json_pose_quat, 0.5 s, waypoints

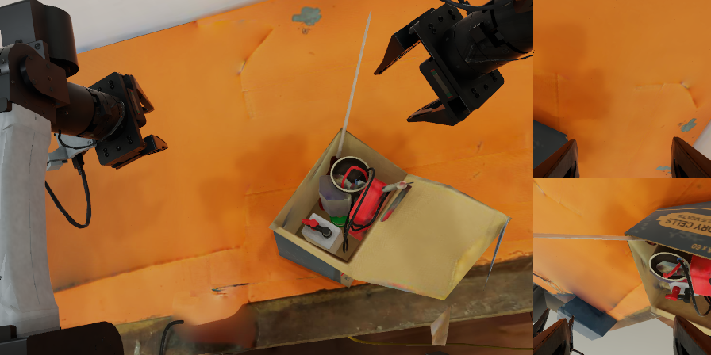R 390 -147 257, 17 56 -81, -83 -37 -43, 65. L 453 186 211, 24 -20 -95, 97 15 21, 59. Camera 151 -35 713, 35 13 -93, -17 -96 -20
{"right": {"position": [0.390, -0.147, 0.257], "rotation": [0.301, -0.824, 0.475, 0.070], "gripper": 0.065}, "left": {"position": [0.453, 0.186, 0.211], "rotation": [0.157, 0.653, 0.741, 0.003], "gripper": 0.059}}

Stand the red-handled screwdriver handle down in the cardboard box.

{"right": {"position": [0.392, -0.147, 0.254], "rotation": [0.299, -0.823, 0.477, 0.073], "gripper": 0.066}, "left": {"gripper": 0.060}}
